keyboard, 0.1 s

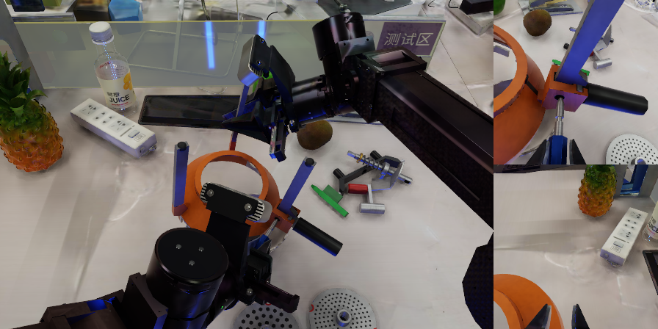R -21 412 431, -90 42 11, 12 0 99, 14. L 16 461 261, 51 45 73, 85 -13 -51, 12. Camera 604, 0 76 65, 100 0 0

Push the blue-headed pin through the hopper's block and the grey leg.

R> x14 L> d1 w3 x12
